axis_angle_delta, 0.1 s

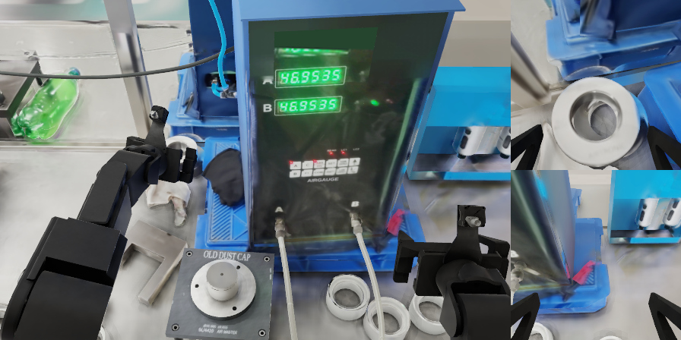R 436 -225 172, 93 0 -37, 0 -100 -1, 99. L 725 220 52, 79 -21 -58, -26 -97 0, 94. Camera 11 21 762, 69 3 -72, 3 -100 -1

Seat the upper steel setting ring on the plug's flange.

left position: 0.8 -0.4 -1.3; rotation: -0.14 0.92 0.38 0.8; gripper: 9.5
